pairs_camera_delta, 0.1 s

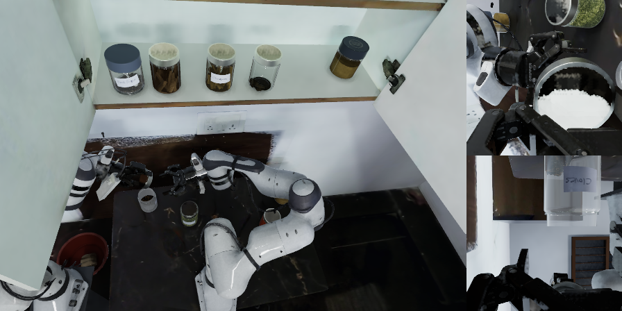R -323 134 1256, -94 33 -2, 30 81 -50, 87. L -363 100 1166, 70 29 65, -67 58 46, 77. Camera 1277, 12 -57 -81

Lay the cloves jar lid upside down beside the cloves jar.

R: position x=+10 y=-20 z=-27 rotation rx=-1.7 ry=-1.6 rz=+5.2 grip=+1 | L: position x=+3 y=-13 z=-2 rotation rx=+3.0 ry=+8.6 rz=-3.7 grip=-17
